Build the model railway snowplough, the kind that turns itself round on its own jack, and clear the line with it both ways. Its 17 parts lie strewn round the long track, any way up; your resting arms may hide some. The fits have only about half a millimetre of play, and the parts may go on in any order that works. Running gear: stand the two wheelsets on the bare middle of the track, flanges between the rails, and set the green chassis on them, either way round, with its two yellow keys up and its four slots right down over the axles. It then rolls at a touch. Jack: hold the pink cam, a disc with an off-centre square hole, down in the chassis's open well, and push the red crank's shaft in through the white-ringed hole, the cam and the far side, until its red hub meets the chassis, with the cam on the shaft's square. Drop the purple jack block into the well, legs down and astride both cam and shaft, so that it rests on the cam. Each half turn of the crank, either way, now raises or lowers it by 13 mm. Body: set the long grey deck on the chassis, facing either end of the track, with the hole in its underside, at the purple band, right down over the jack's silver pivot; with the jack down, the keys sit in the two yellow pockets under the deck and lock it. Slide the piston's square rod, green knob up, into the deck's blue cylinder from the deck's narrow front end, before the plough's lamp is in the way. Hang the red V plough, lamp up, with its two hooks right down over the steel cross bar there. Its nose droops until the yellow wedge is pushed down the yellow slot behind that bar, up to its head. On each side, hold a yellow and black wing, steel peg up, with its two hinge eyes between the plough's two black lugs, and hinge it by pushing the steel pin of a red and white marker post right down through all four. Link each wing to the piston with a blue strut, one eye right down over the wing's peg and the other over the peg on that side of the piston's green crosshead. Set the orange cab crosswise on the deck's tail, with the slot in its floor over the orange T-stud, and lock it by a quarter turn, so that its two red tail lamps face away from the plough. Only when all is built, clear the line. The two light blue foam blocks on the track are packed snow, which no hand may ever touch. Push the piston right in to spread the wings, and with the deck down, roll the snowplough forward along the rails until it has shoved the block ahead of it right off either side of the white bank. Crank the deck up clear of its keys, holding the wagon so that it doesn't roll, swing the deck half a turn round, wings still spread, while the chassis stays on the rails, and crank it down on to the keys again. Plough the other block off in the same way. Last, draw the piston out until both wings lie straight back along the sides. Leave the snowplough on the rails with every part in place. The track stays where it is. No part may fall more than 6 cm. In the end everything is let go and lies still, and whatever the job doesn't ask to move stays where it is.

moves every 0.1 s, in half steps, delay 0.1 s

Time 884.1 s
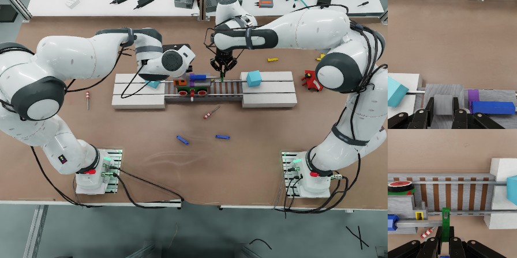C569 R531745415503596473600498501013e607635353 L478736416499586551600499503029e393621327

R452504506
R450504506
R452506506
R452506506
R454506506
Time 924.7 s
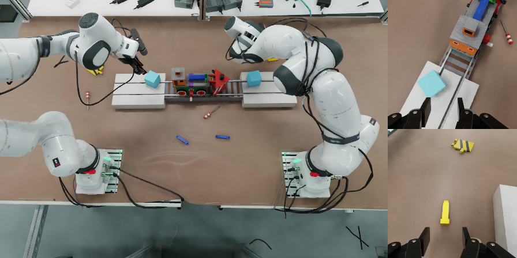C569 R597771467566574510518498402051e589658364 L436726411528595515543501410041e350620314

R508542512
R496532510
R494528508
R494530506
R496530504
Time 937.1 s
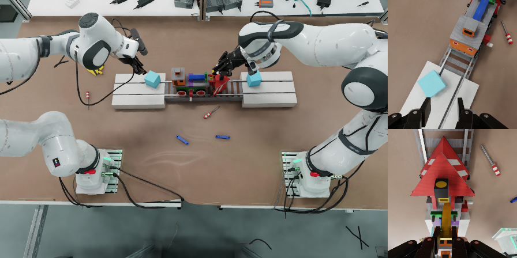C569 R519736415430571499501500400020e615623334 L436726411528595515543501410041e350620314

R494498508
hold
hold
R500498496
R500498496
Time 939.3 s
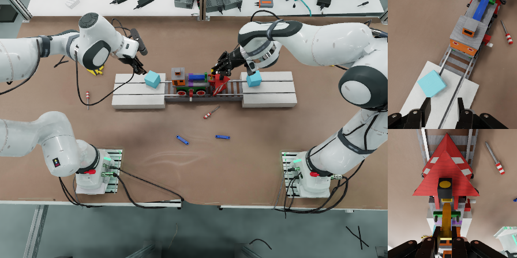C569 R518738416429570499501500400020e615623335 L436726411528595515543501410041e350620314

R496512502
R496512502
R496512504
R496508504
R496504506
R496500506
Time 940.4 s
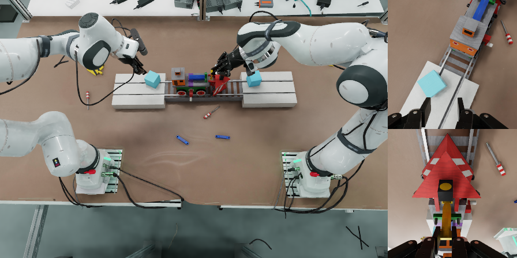C569 R518739416429570499501500400020e614624336 L436726411528595515543501410041e350620314

hold
hold
hold
hold
R500500498
R500502498498500500490
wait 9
R500500500
R500504500
R500506500
R500508500
R500508500
R498508500
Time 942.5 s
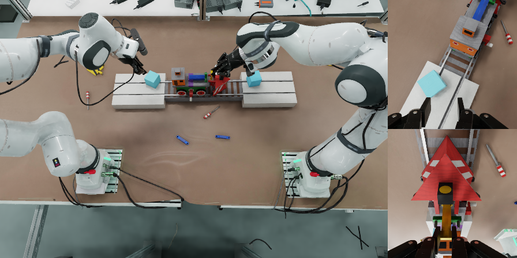C569 R518741416429571499501500400020e613624337 L436726411528595515543501410041e350620314

R498506500
R498510502
R498514500
R500514500
R500516500
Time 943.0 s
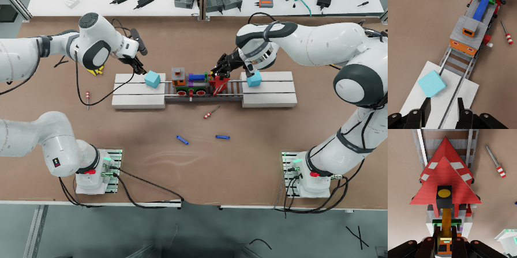C569 R518742416429571499500498400020e612625338 L436726411528595515543501410041e350620314

R500518500
R500518500
R502520500
R502520500
R502518500
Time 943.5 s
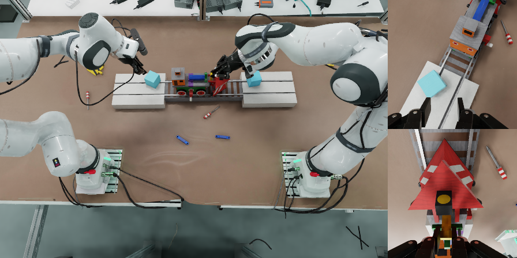C569 R518745416429571498500498400020e611626339 L436726411528595515543501410041e350620314

R502516500
R502514500
R502512500
R502510500
R502508500
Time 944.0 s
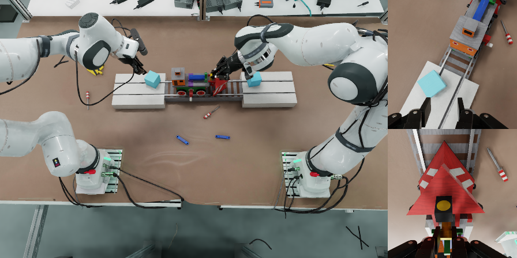C569 R518747416429571498500498400020e610626340 L436726411528595515543501410041e350620314

R502508500
R502506500
R502506500
R502506500
hold
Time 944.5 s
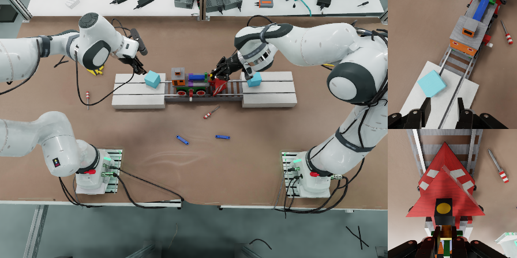C569 R518748416429570498501498400020e610627341 L436726411528595515543501410041e350620314

hold
hold
hold
R502498500500502498514
R502498500500502498508
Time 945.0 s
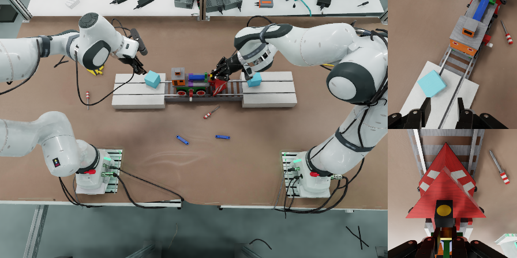C569 R518749416429570498502499400020e610627341 L436726411528595515543501410041e350620314

R502498500500502500508
hold
hold
hold
hold
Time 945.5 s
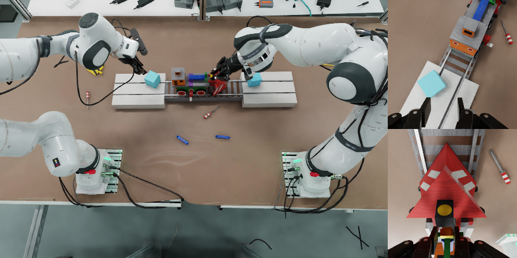C569 R518749417429570499501500400027e610627340 L436726411528595515543501410041e350620314

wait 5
R502486498498500496500
R502474498
R500472498500498470500
R500476496500498448500
R492482496501498434500
R484484498505500446500
R484492504507500442500
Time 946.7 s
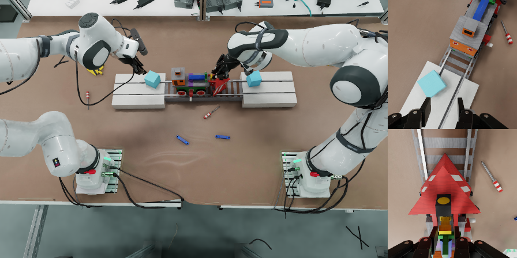C569 R519745415446584497502498400027e610626338 L436726411528595515543501410041e350620314

R494500510507500440500
R500506514503500436500
R496508518502500454500
R496514524502500470500
R500520528502500482500
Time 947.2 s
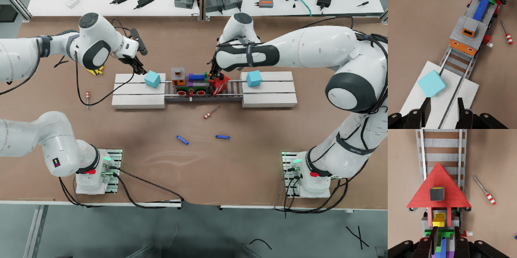C569 R516742413474597498501499400027e606626335 L436726411528595515543501410041e350620314

R506520526502500486500
R508516522502500488500
R506510518504500490500
R502508512502500492500
R498506506
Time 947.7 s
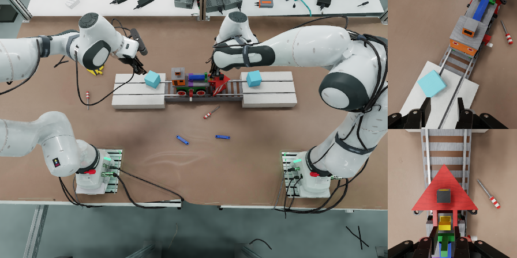C569 R517744416479598499501499400027e603628337 L436726411528595515543501410041e350620314

R498504502
hold
hold
hold
hold
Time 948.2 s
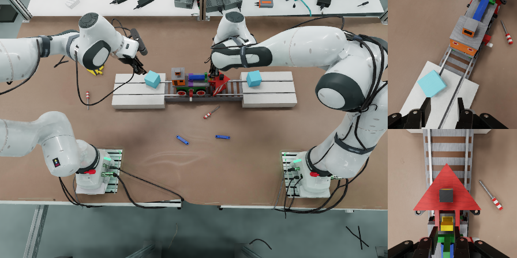C569 R517745417481598499501500400027e602629337 L436726411528595515543501410041e350620314

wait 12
R502498496500500500473
R502498496500498500473
R502498496500498500474
R502500496500500500490
R502504498
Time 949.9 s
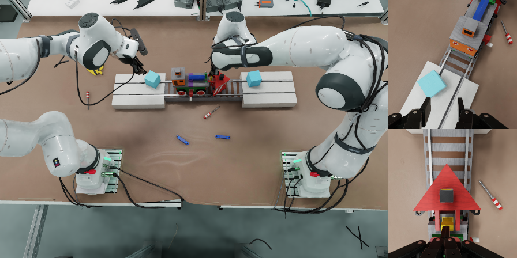C569 R517745417481598499501500400000e602629337 L436726411528595515543501410041e350620314

R502508498
R500512498
R498512500
R496514502
R496514504
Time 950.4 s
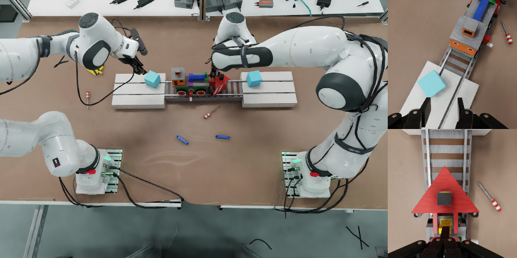C569 R518746416481598499501499400000e602629337 L436726411528595515543501410041e350620314

R494516504
R492518506
R492520506
R490522508
R488522510
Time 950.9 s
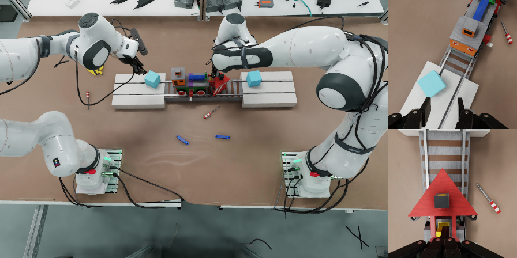C569 R518747415482598498501498400000e602629337 L436726411528595515543501410041e350620314

R488524512
R488526512
R488528512
R488528512
R488528512
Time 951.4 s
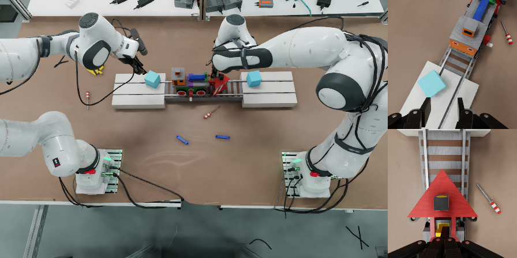C569 R518747415482598499501499400000e602629337 L436726411528595515543501410041e350620314

R488528512
R488528512
R488528510
R490520508
R492508506
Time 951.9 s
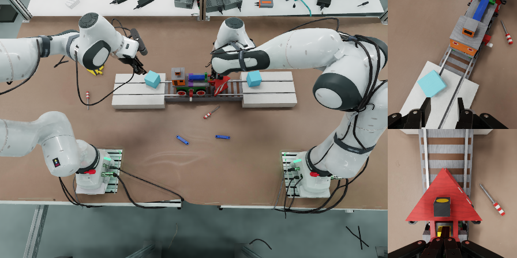C569 R518751416482598500501500400000e601630338 L436726411528595515543501410041e350620314

R500500500500500500500
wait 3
R502482500
R502464500
R504448500
R506430500
R516416500
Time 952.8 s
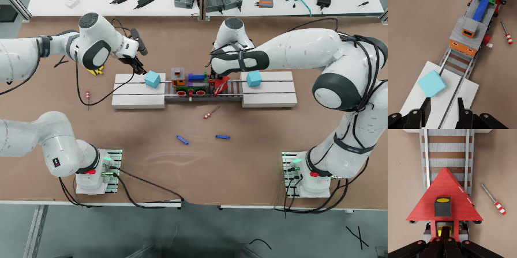C569 R517750416481598500501501400000e601630338 L436726411528595515543501410041e350620314

R528408502500498498500
R564418515502490496500
R598432523504482494500
R634462533504474494500
R660486538506468494500
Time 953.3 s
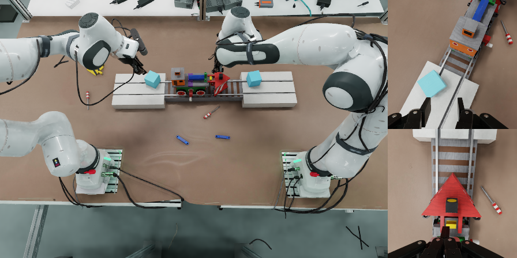C569 R523740419481598501506502400000e606626336 L436726411528595515543501410041e350620314

R672504536506464492500
R672510534506464492500
R666510534508464494500
R660508536508464496500
R660508536510462496500
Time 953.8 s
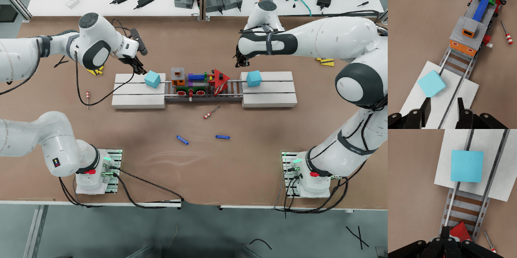C569 R553744429485599500526504404000e615624337 L436726411528595515543501410041e350620314

R658506535510462496500
R658506535508462496500
R656506537508462496500
R654506539508464496500
R652508541508464496500
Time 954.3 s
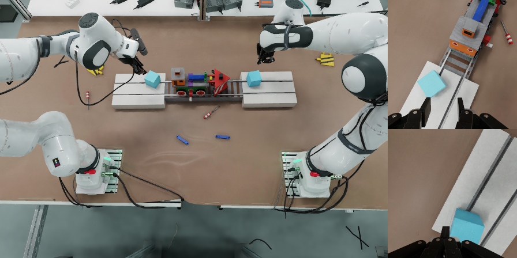C569 R583750437487599501548507413000e621623339 L436726411528595515543501410041e350620314

R650512541508464496500
R648516545506464496500
R648522549506464496500
R646524553506464496500
R643524559506464496500
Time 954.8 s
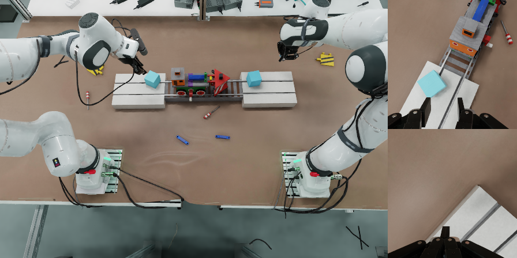C569 R613754444490600502567508426000e626624343 L436726411528595515543501410041e350620314

R641524565506466496500
R641522569506466498500
R641524571504466498500
R643524571504466498500
R643524571504466496500
